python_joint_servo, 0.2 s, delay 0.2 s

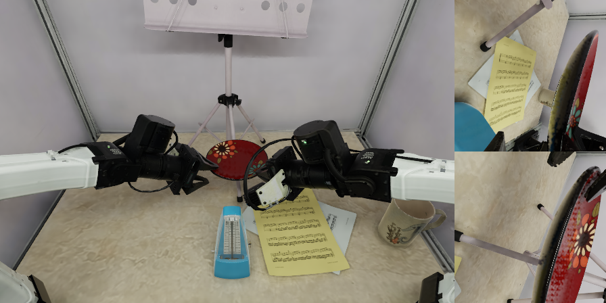R joints 53 78 57 -11 5 -87, 264 -71 231, 58 62 -53, 35 39 85, 4. L joints -46 85 61 -11 12 -83, 283 56 212, 40 -72 -56, 29 -48 83, 39. Camera -181 6 666, 77 1 -64, 0 -100 -1
right.servo_j([0.933, 1.360, 1.001, -0.194, 0.091, -1.526])
right.gripper.move(0.004)
left.servo_j([-0.802, 1.488, 1.069, -0.187, 0.216, -1.443])
left.gripper.move(0.039)

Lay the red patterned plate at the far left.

right.servo_j([0.933, 1.360, 1.001, -0.195, 0.091, -1.525])
right.gripper.move(0.000)
left.servo_j([-0.802, 1.490, 1.097, -0.164, 0.216, -1.442])
left.gripper.move(0.038)
